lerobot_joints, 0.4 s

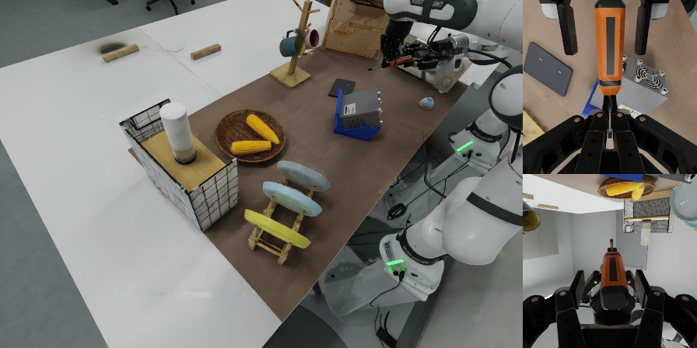R joints -25 -46 52 -155 133 125 66, 436 -42 281, 56 80 -20, -82 58 1, 60. L joints 6 8 -44 -95 -7 100 91, 471 14 268, -10 -15 -98, -82 58 0, 5. Camera 254 958 743, 34 -44 -83, -72 -69 8
{"right_j1.pos": -25.4, "right_j2.pos": -45.6, "right_j3.pos": 52.0, "right_j4.pos": -155.5, "right_j5.pos": 132.7, "right_j6.pos": 124.7, "right_j7.pos": 66.5, "right_grip.pos": 69, "left_j1.pos": 5.6, "left_j2.pos": 8.2, "left_j3.pos": -43.8, "left_j4.pos": -94.7, "left_j5.pos": -6.7, "left_j6.pos": 100.2, "left_j7.pos": 90.6, "left_grip.pos": 5}

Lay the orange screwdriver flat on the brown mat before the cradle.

{"right_j1.pos": -17.6, "right_j2.pos": -55.8, "right_j3.pos": 39.5, "right_j4.pos": -164.9, "right_j5.pos": 123.1, "right_j6.pos": 121.5, "right_j7.pos": 72.3, "right_grip.pos": 69, "left_j1.pos": 5.6, "left_j2.pos": 8.2, "left_j3.pos": -43.8, "left_j4.pos": -94.7, "left_j5.pos": -6.7, "left_j6.pos": 100.0, "left_j7.pos": 90.6, "left_grip.pos": 0}
